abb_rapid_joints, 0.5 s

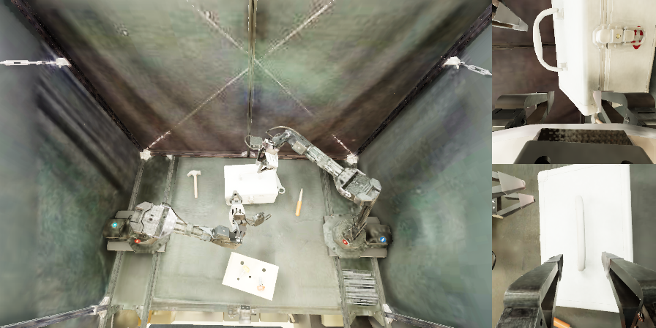R joints -46 17 -14 36 78 -51, 255 -43 237, -28 52 -81, 96 9 -28, 42. L joints -9 23 7 64 87 -31, 133 56 180, 92 4 -39, -39 1 -92, 55. Camera -175 8 1137, 44 0 -90, 2 -100 1
T_ROB_R: MoveAbsJ [-46.1,16.6,-13.8,36.1,77.6,-51.0], vmax, fine, tool0;
T_ROB_R: g_MoveTo 41.9;
T_ROB_L: MoveAbsJ [-9.2,22.8,7.0,64.2,87.5,-30.6], vmax, fine, tool0;
T_ROB_L: g_MoveTo 54.6;

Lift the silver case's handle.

T_ROB_R: g_MoveTo 41.7;
T_ROB_L: MoveAbsJ [-9.7,22.5,5.9,64.9,88.3,-31.1], vmax, fine, tool0;
